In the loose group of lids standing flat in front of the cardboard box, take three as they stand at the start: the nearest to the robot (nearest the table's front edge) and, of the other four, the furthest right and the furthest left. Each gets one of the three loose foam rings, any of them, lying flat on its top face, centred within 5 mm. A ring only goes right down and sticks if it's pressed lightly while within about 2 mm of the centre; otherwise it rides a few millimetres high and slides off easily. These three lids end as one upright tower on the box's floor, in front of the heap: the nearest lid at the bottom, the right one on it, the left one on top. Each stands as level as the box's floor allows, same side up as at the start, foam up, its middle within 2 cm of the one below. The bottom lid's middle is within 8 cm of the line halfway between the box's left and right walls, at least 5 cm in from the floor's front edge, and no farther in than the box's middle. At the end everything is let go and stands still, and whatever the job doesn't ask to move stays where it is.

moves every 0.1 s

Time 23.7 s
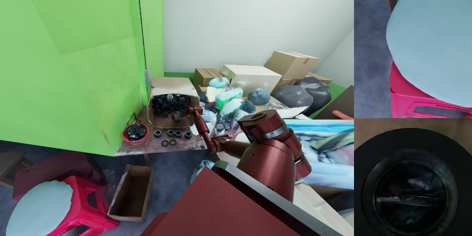C541 R510674444474579556592502540059e560628339 L332679243445568549567501574074e420640154 E453543

R500501501
R500502500
R500503500
R500502501
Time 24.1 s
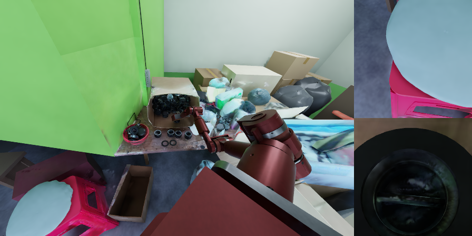C541 R510675444474578556592502540059e560628339 L332679243445568549567501574074e420640154 E453543

R500502500
R500503500
R500502501
R500502501
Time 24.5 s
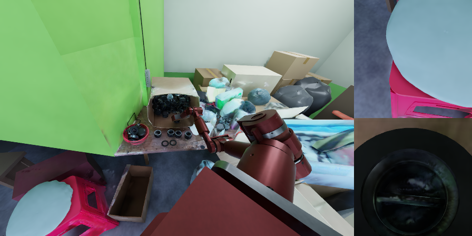C541 R510675444474578557592501540059e560628339 L332679243445568549567501574074e420640154 E453543

R500500500
R500500500
hold
hold
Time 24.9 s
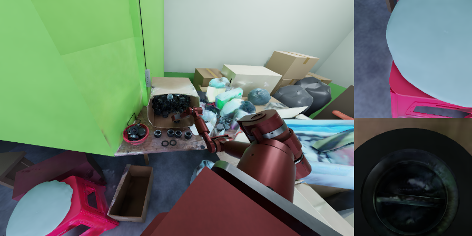C541 R510675444474578557592501540059e560628339 L332679243445568549567501574074e420640154 E453543

R500500500500500500515
R500500500500500500515
R504494491
R508488483
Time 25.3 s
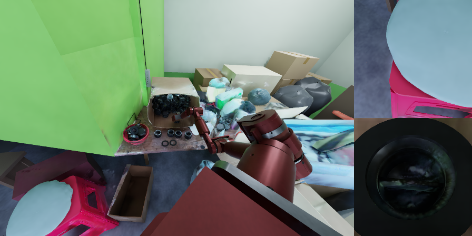C541 R511674441474578556592501540073e562629337 L332679243445568549567501574074e420640154 E453543

R513481469
R516474458500499500500
R501483453498493498500
R485492451497488497500
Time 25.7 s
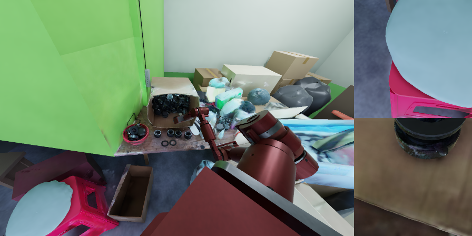C541 R513665423472580553589501546073e569634328 L332679243445568549567501574074e420640154 E453543

R472496447496482496500
R465500444495477495500
R463501443495477496500
R463501443495478496500
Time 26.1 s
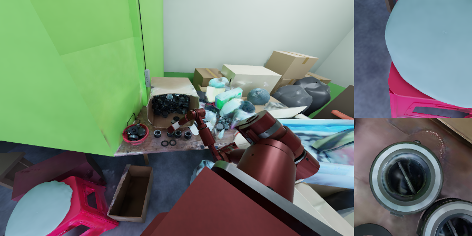C541 R499666398463585536569499573073e568636324 L332679243445568549567501574074e420640154 E453543

R467502450496483497500
R470504457498489498500
R481517472499495499500
R491529486
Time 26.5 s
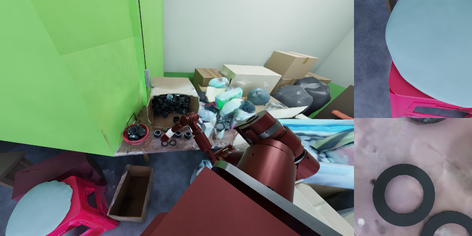C541 R488670382460587528557500582073e565638319 L332679243445568549567501574074e420640154 E453543

R497525493
R499516498
R499507500
hold
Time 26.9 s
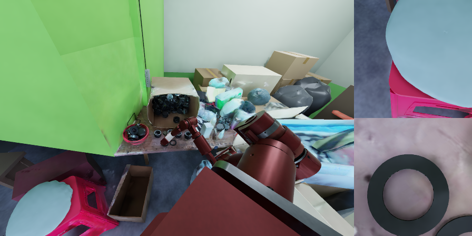C541 R488676381460587528558500582073e566639316 L332679243445568549567501574074e420640154 E453543

hold
hold
R500506500
R499513499
R499514499
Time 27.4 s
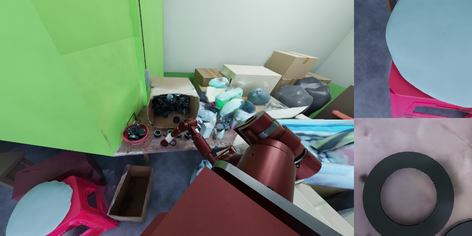C541 R488680381460587528558500582073e567639315 L332679243445568549567501574074e420640154 E453543

R500511499
R500506500
R500504500
hold
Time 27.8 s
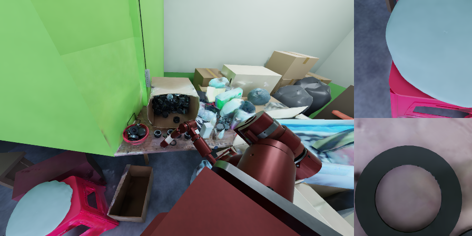C541 R488682381460587528558500582073e567639314 L332679243445568549567501574074e420640154 E453543

hold
hold
hold
R500500500500500500478
R500500500500500500478
